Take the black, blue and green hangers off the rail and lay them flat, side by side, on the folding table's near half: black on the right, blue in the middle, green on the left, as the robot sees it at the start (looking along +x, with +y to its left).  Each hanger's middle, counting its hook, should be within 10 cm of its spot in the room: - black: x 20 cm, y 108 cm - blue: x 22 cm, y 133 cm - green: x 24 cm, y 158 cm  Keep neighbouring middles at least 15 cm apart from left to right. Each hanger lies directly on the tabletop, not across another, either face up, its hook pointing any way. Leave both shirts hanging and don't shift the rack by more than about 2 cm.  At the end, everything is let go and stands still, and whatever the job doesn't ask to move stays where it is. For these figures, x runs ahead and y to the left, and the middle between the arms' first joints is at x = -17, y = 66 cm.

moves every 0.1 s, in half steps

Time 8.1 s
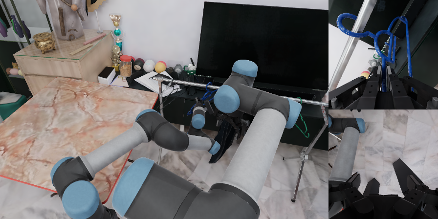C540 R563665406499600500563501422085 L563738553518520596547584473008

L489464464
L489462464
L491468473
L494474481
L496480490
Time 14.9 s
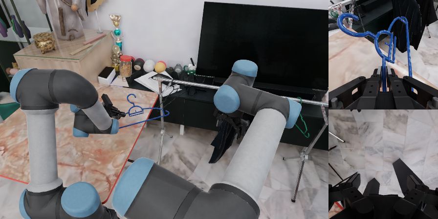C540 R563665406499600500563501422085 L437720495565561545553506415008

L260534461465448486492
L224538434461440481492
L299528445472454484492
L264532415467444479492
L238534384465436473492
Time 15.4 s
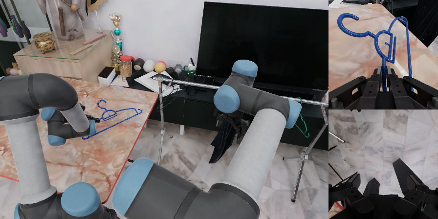C540 R563665406499600500563501422085 L399725487557564551574486434008

L284528399471446477492
L269528369469438472492
L270528347469436469492
L321522374476448473492
L320522355476444470492
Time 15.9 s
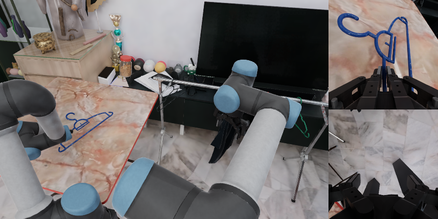C540 R563665406499600500563501422085 L365729468549565557587466463008

L335520350477446469492
L346518345480446469492
L367514356483452472492
L402512386487462477492
L436508423492474485492
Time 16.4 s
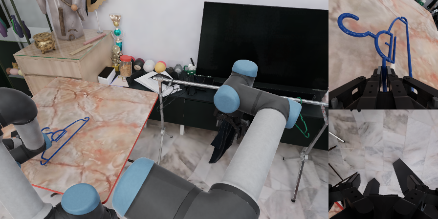C540 R563665406499600500563501422085 L343732448543564563587452490008

L464506454495484491492
L484504477497492494492
L493502490
L497502494
hold
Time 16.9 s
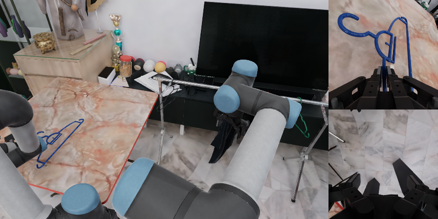C540 R563665406499600500563501422085 L340732443542564564586449495008

hold
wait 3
L500512503
L500524503
L500526503
L500530503
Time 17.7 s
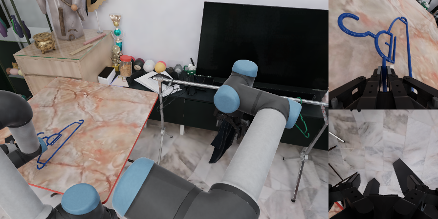C540 R563665406499600500563501422085 L340734443542564564586448495008

L500532503
L500532503
L500530503
L501526501
L501522501
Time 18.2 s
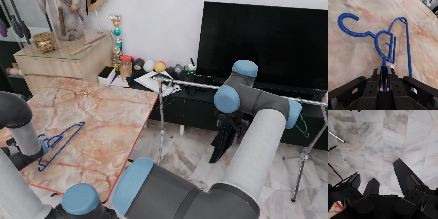C540 R563665406499600500563501422085 L340738443542564564586448495008

L501518501
L501514501
L501510501
L500506503500500500514
L500502503500500500511
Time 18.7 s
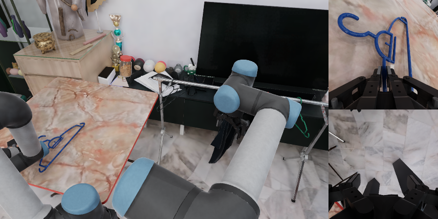C540 R563665406499600500563501422085 L340740443542564564586448495008

L500500503500500500511
L501498501500500500511
L501484501500500500523
L501474501500500500512
L501470501500500500514
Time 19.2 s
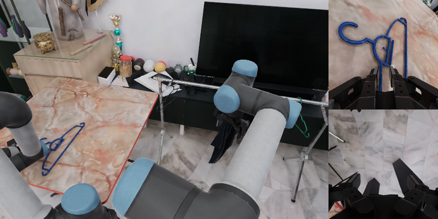C540 R563665406499600500563501422085 L340739443542564564586448495022

L501462501500500500514
L503458500500500500508
L503462500
L503470500
L503480500
